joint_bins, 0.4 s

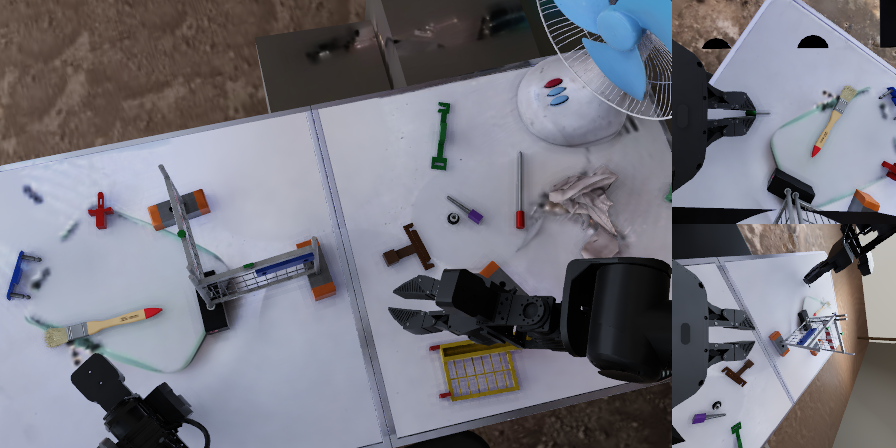R joints 6 -74 30 -136 -49 32 -2, 340 -149 102, 42 52 -74, 81 -59 5, 22. L joints -22 65 -61 -126 125 1 75, 306 229 23, 11 6 -99, 44 -90 -1, 12. Camera 150 21 1112, 32 -11 -94, -33 -94 0

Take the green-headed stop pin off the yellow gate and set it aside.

128 128 128 128 128 128 128 54 128 127 127 130 127 128 127 0
